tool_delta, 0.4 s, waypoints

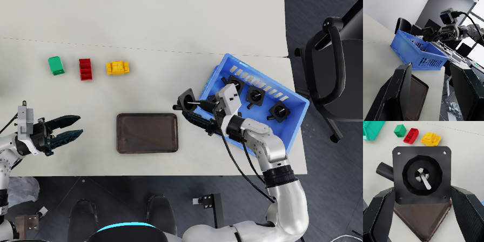R 158 688 181, -75 49 45, 65 44 62, 53. L -112 691 130, 92 -14 36, 24 -52 -82, 39. Camera 860, 18 96 21, 98 -18 0

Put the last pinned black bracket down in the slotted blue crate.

R471597429450482524459 L510504485522477553501
